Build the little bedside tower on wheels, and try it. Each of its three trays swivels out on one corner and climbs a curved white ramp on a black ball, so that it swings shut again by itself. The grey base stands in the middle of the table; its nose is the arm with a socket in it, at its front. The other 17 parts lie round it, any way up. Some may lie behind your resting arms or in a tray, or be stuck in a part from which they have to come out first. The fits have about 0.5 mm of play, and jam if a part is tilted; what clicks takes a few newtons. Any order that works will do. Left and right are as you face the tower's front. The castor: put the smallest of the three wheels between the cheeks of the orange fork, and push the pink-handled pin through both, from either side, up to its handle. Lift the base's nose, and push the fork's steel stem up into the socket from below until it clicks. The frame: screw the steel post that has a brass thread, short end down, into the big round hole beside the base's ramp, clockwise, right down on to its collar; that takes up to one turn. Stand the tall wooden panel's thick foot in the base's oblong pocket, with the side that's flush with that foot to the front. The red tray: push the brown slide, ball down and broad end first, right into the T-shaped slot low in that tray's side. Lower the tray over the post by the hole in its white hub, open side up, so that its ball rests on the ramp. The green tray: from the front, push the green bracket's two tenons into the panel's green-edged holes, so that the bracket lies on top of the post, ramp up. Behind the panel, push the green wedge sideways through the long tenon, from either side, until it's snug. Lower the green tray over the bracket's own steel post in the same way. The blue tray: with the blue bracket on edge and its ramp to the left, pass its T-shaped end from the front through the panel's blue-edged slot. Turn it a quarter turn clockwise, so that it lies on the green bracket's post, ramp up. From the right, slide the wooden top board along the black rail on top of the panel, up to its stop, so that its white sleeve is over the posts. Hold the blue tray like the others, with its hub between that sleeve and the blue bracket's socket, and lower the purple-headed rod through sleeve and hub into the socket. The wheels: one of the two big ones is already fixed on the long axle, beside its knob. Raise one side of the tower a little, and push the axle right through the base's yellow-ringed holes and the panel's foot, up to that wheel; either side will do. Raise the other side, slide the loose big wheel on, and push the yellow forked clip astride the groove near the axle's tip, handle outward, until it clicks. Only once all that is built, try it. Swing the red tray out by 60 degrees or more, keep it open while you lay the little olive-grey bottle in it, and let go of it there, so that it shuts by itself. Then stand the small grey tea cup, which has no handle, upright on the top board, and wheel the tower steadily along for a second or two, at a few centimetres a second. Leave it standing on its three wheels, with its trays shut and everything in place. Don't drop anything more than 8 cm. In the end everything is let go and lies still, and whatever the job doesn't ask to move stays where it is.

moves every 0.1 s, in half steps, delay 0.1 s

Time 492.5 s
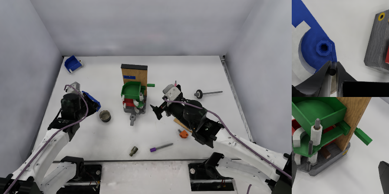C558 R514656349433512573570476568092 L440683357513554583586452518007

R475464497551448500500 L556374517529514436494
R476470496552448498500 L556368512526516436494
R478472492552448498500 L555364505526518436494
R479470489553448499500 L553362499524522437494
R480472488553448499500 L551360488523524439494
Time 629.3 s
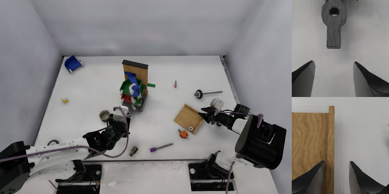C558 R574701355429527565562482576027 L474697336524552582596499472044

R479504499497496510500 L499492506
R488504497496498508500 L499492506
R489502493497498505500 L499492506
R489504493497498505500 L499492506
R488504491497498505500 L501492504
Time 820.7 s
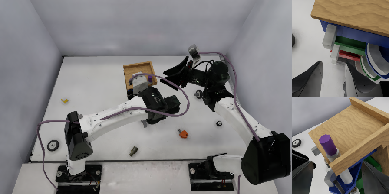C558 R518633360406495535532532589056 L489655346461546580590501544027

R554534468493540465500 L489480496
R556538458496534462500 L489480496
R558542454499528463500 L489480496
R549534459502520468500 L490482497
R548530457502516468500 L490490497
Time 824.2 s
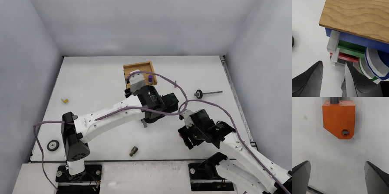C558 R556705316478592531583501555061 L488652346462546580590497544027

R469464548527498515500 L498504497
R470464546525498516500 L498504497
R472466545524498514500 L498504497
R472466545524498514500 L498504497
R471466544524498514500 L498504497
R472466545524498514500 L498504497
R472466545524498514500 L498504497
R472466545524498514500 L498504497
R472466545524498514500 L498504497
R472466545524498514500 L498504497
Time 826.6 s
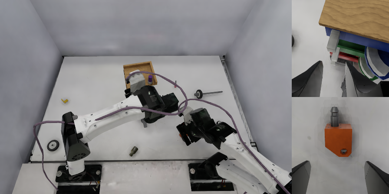C558 R552701321473587540583500556061 L488652346462546580590497544027

R497494505 L496502498
R498494504 L496502498
R498494504 L496502498
R498494504 L496502498
R498494504 L496502498
R498494504 L496502498
R498494504 L496502498
R498496504 L496502498
R497496502 L496502498
L496500498
L496500498
R492512506500498503500 L496500498
R485526510499498506500 L496500498
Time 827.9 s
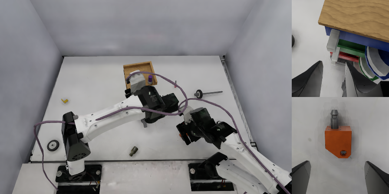C558 R552701322472587541583500556061 L488652346462546580590497544027

R481538515 L496500498
R484546512 L496500498
R491546505 L496500498
R494542499 L496500498
R493532501 L496498498
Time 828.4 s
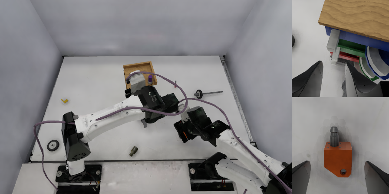C558 R550704325471586542583500556061 L488652346462546580590498544027

R495536497 L496498498
R498534491 L496498498
R499534488 L496498498
R499532488 L496498498
R500532487494498499500 L496498498
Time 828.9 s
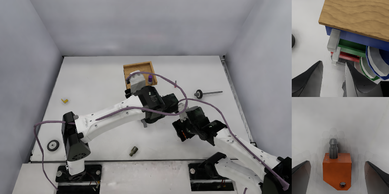C558 R548706328470585544583500556061 L488652346462546580590498544027

R505530483493498501500 L496498498
R509526483493500498500 L497498500
R513524484493502495500 L497496500
R512524483495500494500 L497496500
R513524484495502494500 L499496498
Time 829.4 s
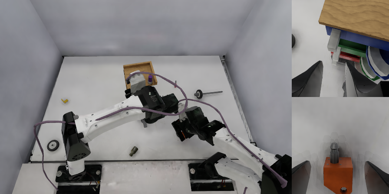C558 R547707329469585544582501557061 L488653346462546580590498544027

R513524484493502495500 L499496498
R513524484493502495500 L497496500
R512524483493502495500 L497496500
R512524483493502495500 L497496500
R512524483493502495500 L499496498
R512524483493502495500 L499496498
R512522483493502495500 L497496500
R513520484495502497500 L497496500
R509514488 L499496498
R507510492 L497496500
R505508493 L497496500
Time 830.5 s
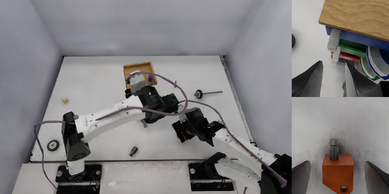C558 R548709327471586542583501556061 L488653346462546580590498544027

R505506496 L499496498
R505506496 L499496498
R505506496 L499496498
R505506496 L497496500
R505506496 L497496500
R503506495 L497496500
R503504495 L497496500
L497496500
L499496498
L499496498
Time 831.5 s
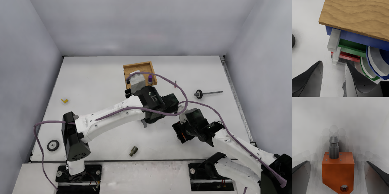C558 R549710326471586541583501556061 L488653346462546580590498544027

R500500500500500500479 L499496498
R500500500500500500479 L497496500
R500500500500500500484 L497496500
L496496498
L499496498
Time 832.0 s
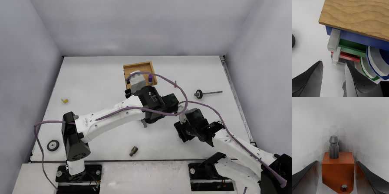C558 R549710326471586541583501556040 L488653346462546580590498544027

L497496500
L497496500
R500500500500500500461 L496496498
R500500500500500500461 L497496500
R500500500500500500471 L499496498
R500500500500500500471 L499496498
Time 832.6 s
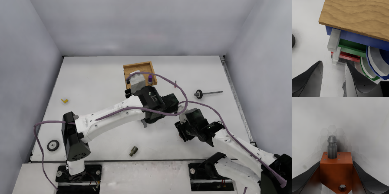C558 R549710326471586542583501556031 L488653346462546580590498544027

R500500500500500500471 L497496500
R498470507504500499490 L496496498
R497440512507500499490 L499496498
R497424512507500499490 L497496500
R494414512507500502490 L496496498
R500424503 L499496498
R504436492 L499496498
R505456491 L497496500
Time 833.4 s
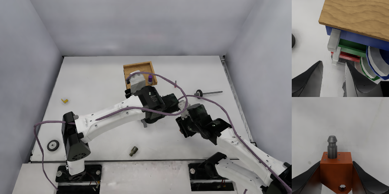C558 R548699329470584546583499556031 L488653346462546580590498544027

R502470493 L497496500
R504488492496498498490 L497496500
R502494493496498498490 L499496498
R501498494496498498490 L499496498
R501504494 L498496497
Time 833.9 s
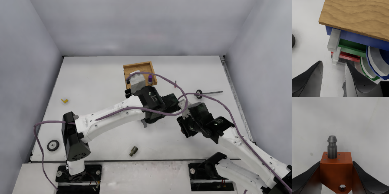C558 R549697327471585544583499556031 L488652346462546580590498544027

R499506493494498499490 L496498498
R502506493 L496498498
R499506493494498499490 L496498498
R499506493 L496498498
R499506493 L496498498
R499506493 L496498498
R501506494 L496498498
R499506493 L496498498
R501506494
R499504493 L496498498
R501504494
R499504493 L496498498
R499504493
R499504493
R479494489491500515490 L494504487486504496500
R455482485487504528490 L492510473471508490500
R434470481483506544490 L493512462458516482500
R420460482482508552490 L495508458455520475500
R410448487485508558490 L509506460457526468500
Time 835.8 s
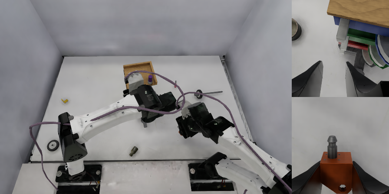C558 R545697325464585540584511553031 L485654342465557574591504541027

R403440490487508561490 L531506465460530463500
R400436490490506564490 L546510474464534457500
R400434490488506566490 L560510486468534449500
R402436488488508566490 L563508496470532442500
R405440486485508565490 L572502507472530435500
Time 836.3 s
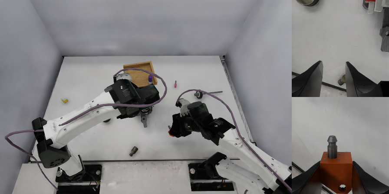C558 R531690323442573536580542544031 L477654331476580554596511526027

R405440486487506564490 L573500519474528431500
R406434488488508566490 L573500524475528430500
R406430490488508566490 L570498531479528428500
R407424492489508567490 L568490538482530425500
R408420496489508567490 L567478544491530421500
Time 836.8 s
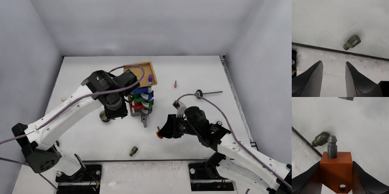C558 R516685319424555534565569533031 L472657326496596527598499518027

R408418496490510569490 L567470549498532417500
R409420498489510567490 L567462549510534413500
R413418500490514569490 L565456553519534411500
R415410506492516570490 L561458554526534411500
R417404507493518572490 L557460557529534411500
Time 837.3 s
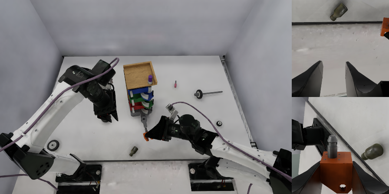C558 R501680315412533533541589521031 L469656322527596506595473514027

R419396508494518573490 L552472553529534414500
R422392508495520575490 L547478552529534414500
R427388507495520578490 L542490546528534416500
R431386506495522581490 L535498541528532416500
R455394510498518565490 L530502538533528416500
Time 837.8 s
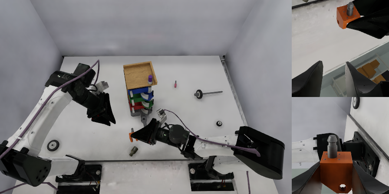C558 R486676313408511538516598509031 L467657319558581492581443513027

R477394516504516553490 L526504536537522415500
R493390521509512544490 L523500538544514414500
R495406517510508535490 L518498539550508415500
R494426512508506527490 L513492543556498415500
R493436508507504522490 L508490545557492417500
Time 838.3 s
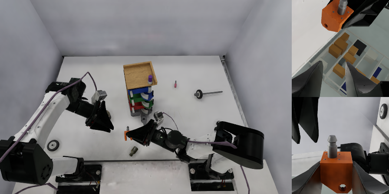C558 R482671313410497543500600506031 L467661314581557483559421517027

R493442508508504519490 L504488548560484422500
R493444508506502518490 L502488547564478426500
R493446508508502517490 L510490548561482442500
R492446506508502517490 L516490549562486456500
R491446505508502517490 L521490552561490467500
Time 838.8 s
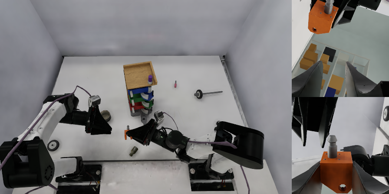C558 R482670314410496544498600506031 L466661313597525497525405518027

R491446505508502517490 L524490550555492472500
R492446506508502517490 L526488549549494474500
R493446508508502517490 L520486548544498475500
R492446506508502517490 L516482543544500478500
R492446506508502517490 L513478539544502478500
